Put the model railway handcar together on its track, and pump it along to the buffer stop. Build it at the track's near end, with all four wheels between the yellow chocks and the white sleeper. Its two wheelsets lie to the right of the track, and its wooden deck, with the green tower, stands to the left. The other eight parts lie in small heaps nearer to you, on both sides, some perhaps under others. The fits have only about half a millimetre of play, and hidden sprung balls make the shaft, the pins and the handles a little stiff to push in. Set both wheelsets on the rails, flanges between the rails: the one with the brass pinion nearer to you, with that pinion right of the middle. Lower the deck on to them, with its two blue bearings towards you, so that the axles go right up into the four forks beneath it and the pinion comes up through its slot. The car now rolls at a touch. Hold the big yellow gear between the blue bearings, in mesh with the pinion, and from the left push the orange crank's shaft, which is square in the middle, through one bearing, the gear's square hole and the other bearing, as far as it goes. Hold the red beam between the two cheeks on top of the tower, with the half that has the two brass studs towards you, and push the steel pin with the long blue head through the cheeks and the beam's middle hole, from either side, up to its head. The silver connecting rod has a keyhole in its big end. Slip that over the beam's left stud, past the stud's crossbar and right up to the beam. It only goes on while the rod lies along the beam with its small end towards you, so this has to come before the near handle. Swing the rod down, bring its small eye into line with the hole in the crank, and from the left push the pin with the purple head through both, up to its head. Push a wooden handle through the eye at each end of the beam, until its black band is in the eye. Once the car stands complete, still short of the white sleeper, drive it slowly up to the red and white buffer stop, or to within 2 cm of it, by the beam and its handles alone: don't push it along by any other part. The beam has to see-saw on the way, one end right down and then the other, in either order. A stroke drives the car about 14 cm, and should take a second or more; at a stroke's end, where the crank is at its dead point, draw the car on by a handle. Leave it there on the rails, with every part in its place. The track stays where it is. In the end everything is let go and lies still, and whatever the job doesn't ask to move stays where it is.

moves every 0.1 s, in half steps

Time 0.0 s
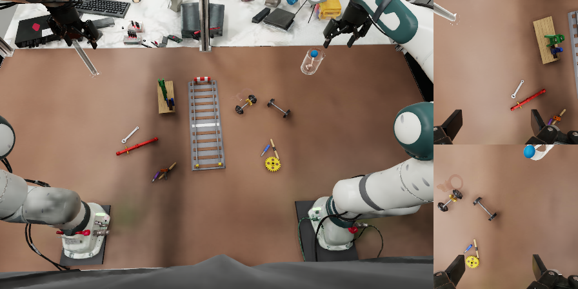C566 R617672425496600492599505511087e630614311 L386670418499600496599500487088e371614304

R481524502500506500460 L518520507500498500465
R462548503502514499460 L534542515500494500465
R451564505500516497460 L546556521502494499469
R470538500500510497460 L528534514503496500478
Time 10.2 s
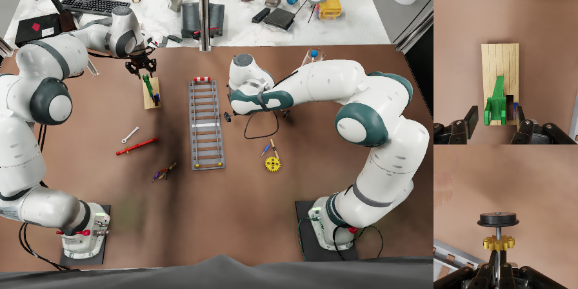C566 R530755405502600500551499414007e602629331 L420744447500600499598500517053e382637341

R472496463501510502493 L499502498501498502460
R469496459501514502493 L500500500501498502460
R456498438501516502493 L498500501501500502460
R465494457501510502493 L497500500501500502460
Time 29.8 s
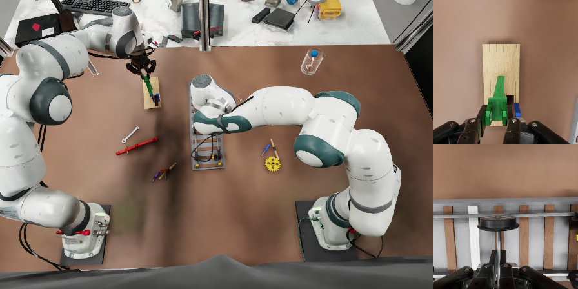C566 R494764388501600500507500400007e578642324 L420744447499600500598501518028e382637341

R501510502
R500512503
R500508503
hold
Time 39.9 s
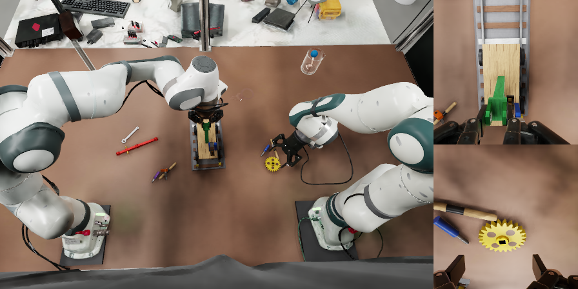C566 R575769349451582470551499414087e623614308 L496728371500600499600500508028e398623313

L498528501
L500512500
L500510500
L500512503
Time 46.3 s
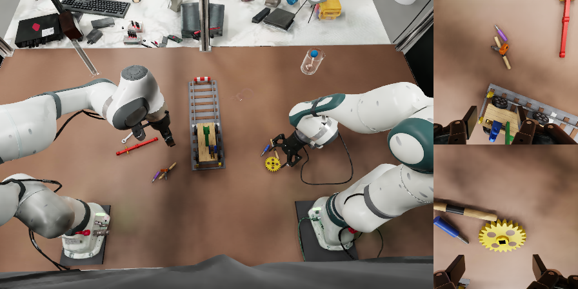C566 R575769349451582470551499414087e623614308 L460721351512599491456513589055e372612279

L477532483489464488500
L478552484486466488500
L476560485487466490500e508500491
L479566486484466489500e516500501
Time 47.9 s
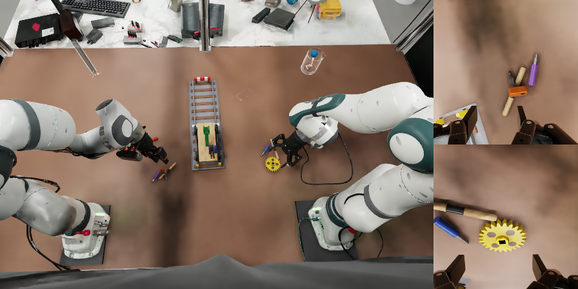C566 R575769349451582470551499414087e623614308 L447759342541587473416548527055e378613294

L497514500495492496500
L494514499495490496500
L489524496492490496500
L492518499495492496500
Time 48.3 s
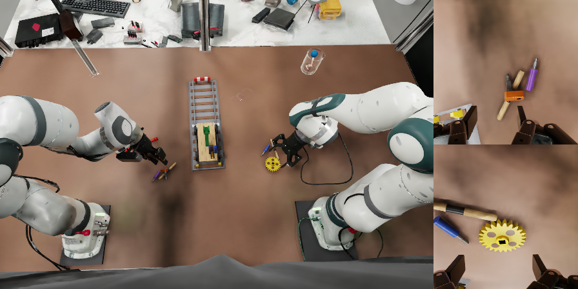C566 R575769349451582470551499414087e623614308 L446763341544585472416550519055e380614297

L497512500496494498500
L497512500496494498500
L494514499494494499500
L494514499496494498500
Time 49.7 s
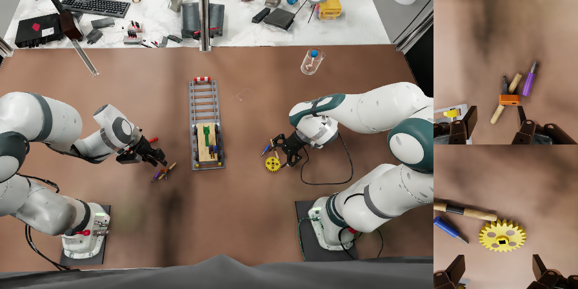C566 R575769349451582470551500414087e623614309 L445766341547583471416552513054e381615301

R495530494 L502530496496504498490
R495530494 L503528498496504498493
R493524498 L506520501
R493516500 L504514499499502498500
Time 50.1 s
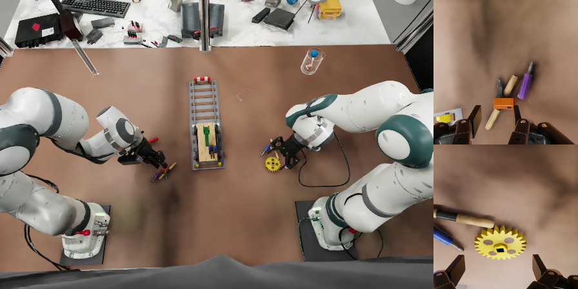C566 R574774347451582470551500414087e618615312 L445770340547582468416553514045e384616306

R498522497 L502520496
R499520498 L503516500497502500500
R496514501 L504510502
R496512501 L503510500
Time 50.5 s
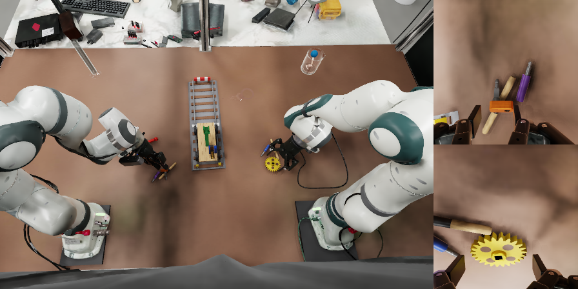C566 R573777347451582470551500414087e615617315 L445773339547582467417553514045e385618309

R497518500 L502516499
R497514500 L503512500
R498510501 L504508502
R498506501 L503506500
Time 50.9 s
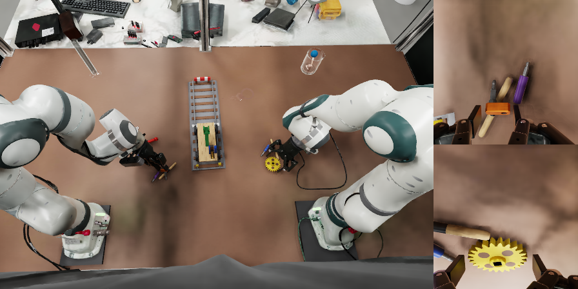C566 R573779346451582470551499414087e614618317 L445775339547582467417553514045e386619311

R498506501 L503506500
R498506501 L503504500
R498504501502500499460 L504502502500502500460
R500502503502500499460 L503502500500502500460
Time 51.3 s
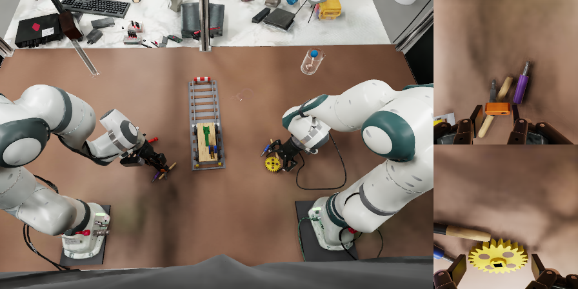C566 R573779346451582471551500414080e613618317 L446775339547582467417554515037e387619312

R500502500502500499460 L500502500500502500460
R500500500500500500460 L498502501500500500467
R500500500500500500460 L498502501500500500467
R500500500500500500460 L498502501500500500467
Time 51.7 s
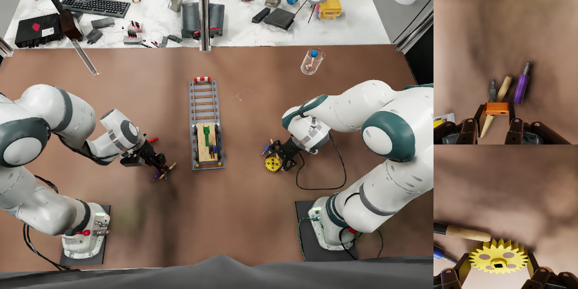C566 R573779346451582471551500414075e614618316 L446776339547582467417554515033e386619311

hold
hold
hold
L498500501
L498500501
L498500501
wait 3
L500500500
L500500500
hold
R497468500501498502490 L500470500502502499490
R494436502504494502490 L500438500503504498490
R487426502508488507490 L504428499507512492490
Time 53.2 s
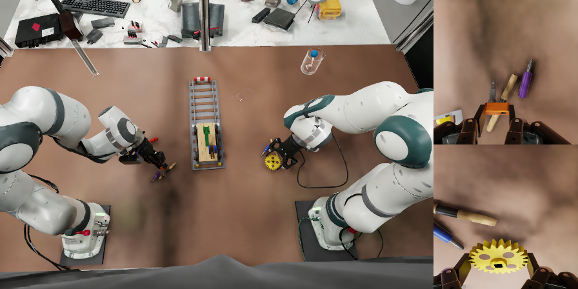C566 R571772347451582471554503416075e618615312 L446769340547582468418554519033e384617307

R483444501512484509490 L505444494510518490490
R480478500516476511490 L508478497514524489490
R472484506521472514490 L510488500518526487490
R469484509522474516490 L513490500521528484490
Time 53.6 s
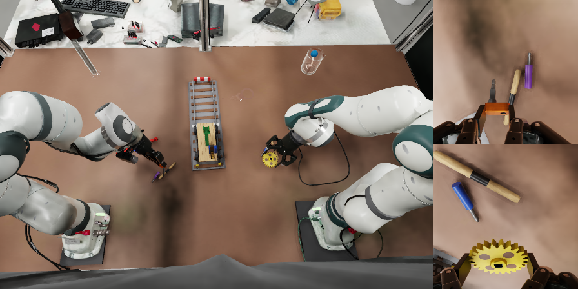C566 R567765348448581472567519428075e624613306 L446764341547582469428556540033e381614301

R469484509522474516490 L513490500521528484490
R470486507522472516490 L514490499521528484490
R467484510522472516490 L513490500521528484490
R469486509522474516490 L513490500521528484490
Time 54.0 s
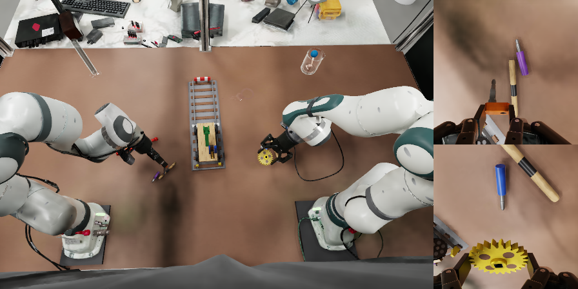C566 R560762349444579474577537448075e623613305 L448763342549582472445555563033e381614300

R469486509524474515490 L513490500520528487490
R469486506524474515490 L514490499520526487490
R470486507524474515490 L516490501522526486490
R469484509525474516490 L513490500522528486490
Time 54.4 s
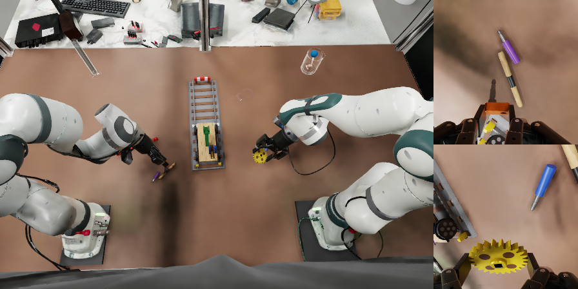C566 R555760350441577476580551469075e623613304 L450763342550582474461548579033e381614299

R469484509525474516490 L512490499522528486490
R468486507524474515490 L514488499522528486490
R468486507525474513490 L514490499522528486490
R469486509525476513490 L513490500522528489490
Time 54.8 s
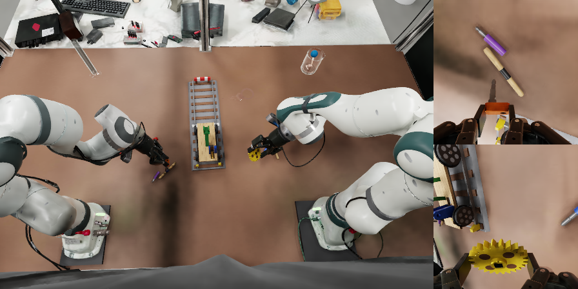C566 R548757352437575478577563495075e622613304 L451762343552582477484536592033e381614298

R469488509525476513490 L513490500522528489490
R469488509525476513490 L516490501523528487490
R469488509526476515490 L514490499522526486490
R469488509528476514490 L513490500523526487490
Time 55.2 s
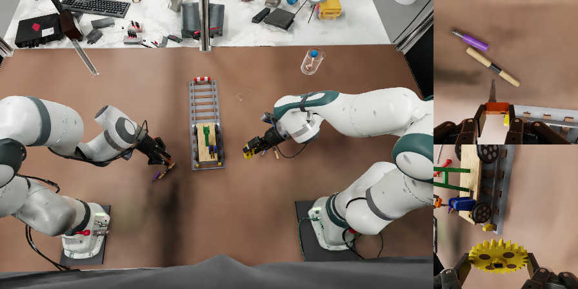C566 R541753353433572480567570525075e621613304 L453761344554582480509518598033e381614298

R470488507527476512490 L513488500523528487490
R469486509527476512490 L514488499523528487490
R467486510527476512490 L514490499522528489490
R469488509528476514490 L514490502523528490490
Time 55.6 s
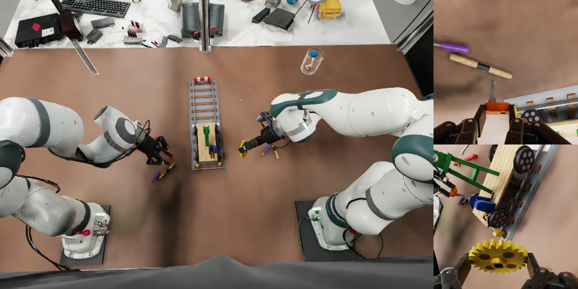C566 R535750354430569482554568550075e620613304 L455760345555582483531500595033e381614297

R468488507528476511490 L516490501524528489490
R469488509528478511490 L516490501524526489490
R467486510528478511490 L513490500523526490490
R469486509530478513490 L513488500523528490490
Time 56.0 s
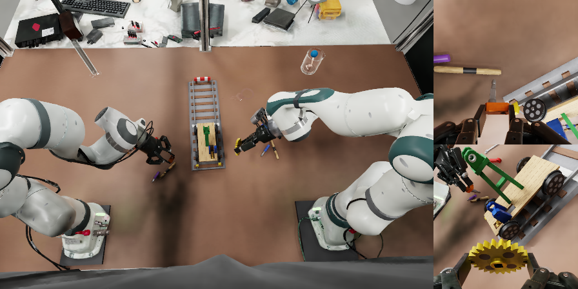C566 R529748356428567484540560569075e618614304 L456759346556581485547483587033e381614296

R469488509530478513490 L514488502524528489490
R469488509530478513490 L514490499524526489490
R469488509528478511490 L514490499524526489490
R469488509528480511490 L514490499524528492490
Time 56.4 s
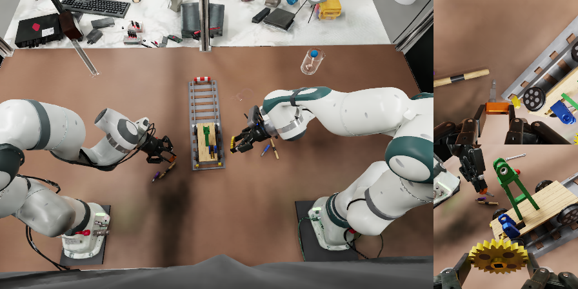C566 R522745357424563486520543588075e616614305 L458758347558580488564464568033e382614296

R468486507531480511490 L514488502524528492490
R468486507531480511490 L516488501524526492490
R469488509530480510490 L514488502526526491490
R467490510530480510490 L514490502526526491490
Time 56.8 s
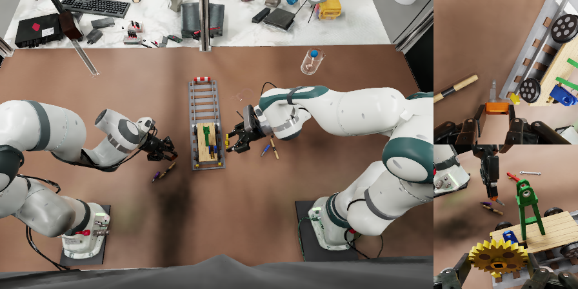C566 R517742358421561488505526597075e615614305 L459757348559580491573451548033e382614295

R464492509527482509490 L516490501526526491490
R458502504520486507490 L516490501524528492490
R452510503516490505490 L516490501525528493490
R443524501510496503490 L514490502525526493490
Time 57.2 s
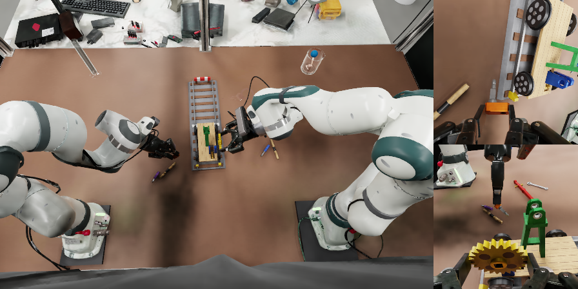C566 R507742358419558489492509599075e609616308 L461756349561579494578441519033e382614295

R437530500 L514490502527526492490
R460520500 L514490499526526491490
R487506502 L515490504525526493490
R507498502 L516490501525526493490
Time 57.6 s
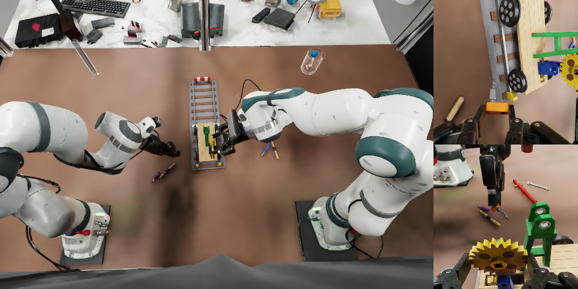C566 R501746358419558489493508599075e603619310 L463755350563578496577437491033e382614295

R503494500 L517490502525526493490
L516492501527526492490
L515492504526526495490
L516490501526526495490
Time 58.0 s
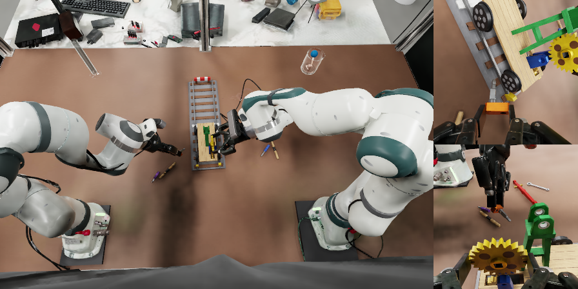C566 R501746358419558489493508599075e603619310 L464755351564577499571440464033e382614295

L517490502526526495490
L514490502528526494490
L514490502528526494490
L517490502526524495490
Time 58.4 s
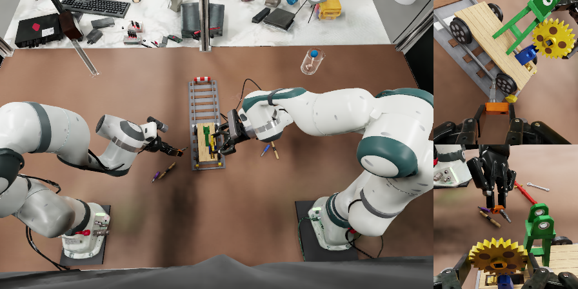C566 R501746358419558489493508599075e604619310 L466754351566575502560449439033e383614295

L517490502526524495490
L517492502528526497490
L514492502528526497490
L515490504528524497490
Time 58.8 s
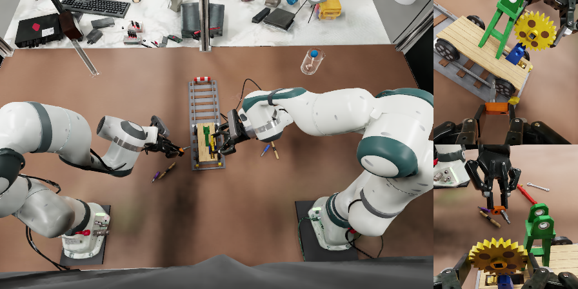C566 R501746358419558489493508599075e604619310 L467753352566575504548461421033e383614295

L517490502528524497490
L517490502528526497490
L515490504528526497490
L515490504528524497490
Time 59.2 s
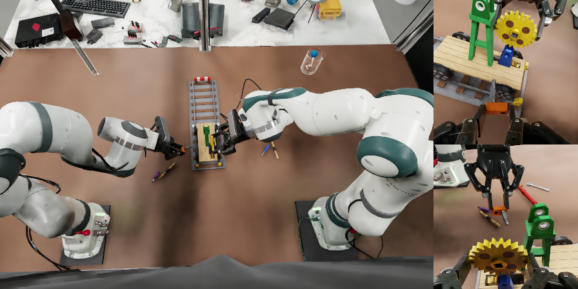C566 R501746358419558489493508599075e604619310 L469752353568573506529481406033e383614295

L515490504529524495490
L520492503528522497490
L521494504526522498490
L532504503519516498490
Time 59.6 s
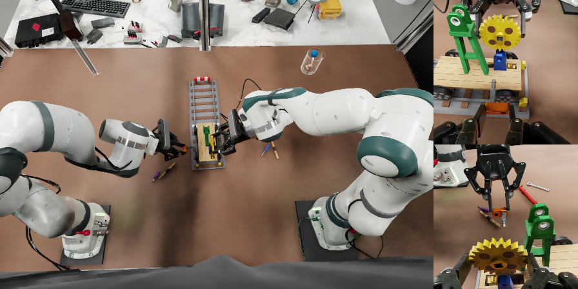C566 R501746358419558489493508599075e604619310 L472752354569572509513500401033e384614297

L540510503513510498490
L531508501508506497490
L527504502
L524500502
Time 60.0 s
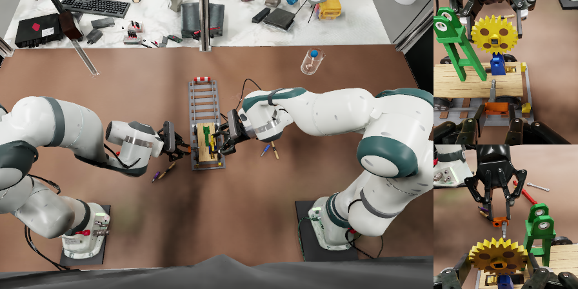C566 R501746358419558489493508599075e604619310 L476754355569571509509504400033e387616301

L528504501
L524504502
L520500500
L520500500
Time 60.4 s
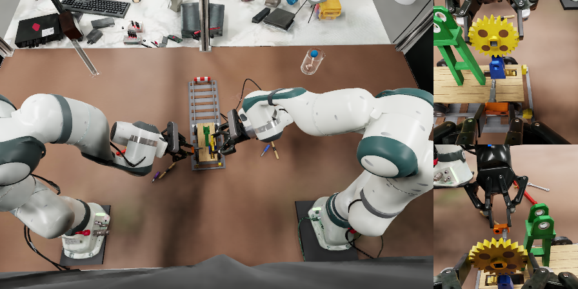C566 R501746358419558489493508599075e604619310 L480756355570571509509504400033e390617304

L522502499
L521500501
L514496499
L510494500
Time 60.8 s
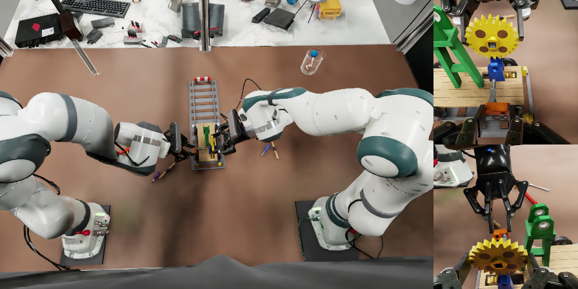C566 R501746358419558489493508599075e604619310 L482757355570571509509504400033e392618306

L507492500
L507492500
L507492500
L507492500
L504494499
L502496499
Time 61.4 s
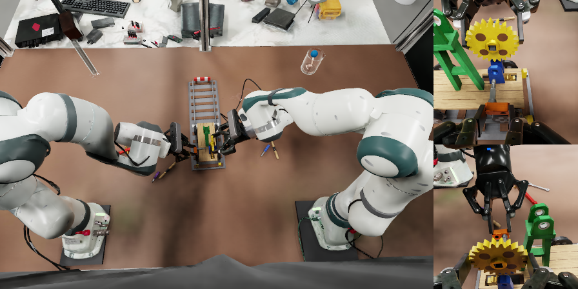C566 R501746358419558489493508599075e604619310 L482757355570571509509504401033e392618305

hold
hold
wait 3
R497510502491498504490 L506498501494500502490
R495518504480498507490 L510498500485500504490
